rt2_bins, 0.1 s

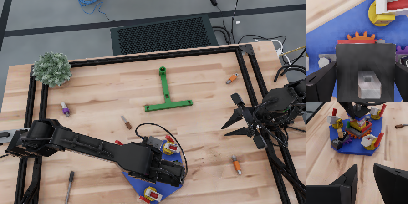R -48 -237 167, -18 82 -55, 98 21 0, 19. L -108 14 96, 23 -13 -96, -48 -88 0, 59. Camera -247 8 884, 41 -3 -91, -10 -99 -2

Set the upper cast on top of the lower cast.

0 128 128 128 128 128 128 197 128 128 128 128 128 128 101
